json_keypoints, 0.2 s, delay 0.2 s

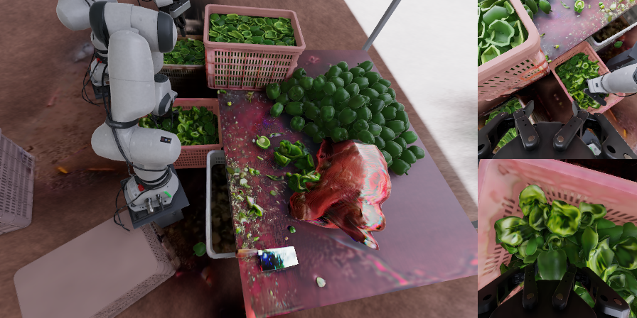R 133 19 264, -8 8 -99, 99 -5 -9, 60. L 322 190 621, 14 -21 -97, -82 -57 0, 89. Camera 68 -814 1302, 29 38 -88, 88 -46 9
{"right": {"points": [143.2, 9.0, 382.8, 93.3, 20.6, 267.1, 173.2, 16.6, 260.1]}, "left": {"points": [304.9, 215.1, 736.8, 277.4, 158.6, 621.0, 366.9, 220.7, 620.6]}}

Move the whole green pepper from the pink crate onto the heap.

{"right": {"points": [185.2, -7.6, 494.3, 158.7, 5.5, 376.2, 198.2, -2.6, 373.4]}, "left": {"points": [304.8, 215.2, 736.8, 277.3, 158.7, 621.0, 366.7, 220.8, 620.6]}}
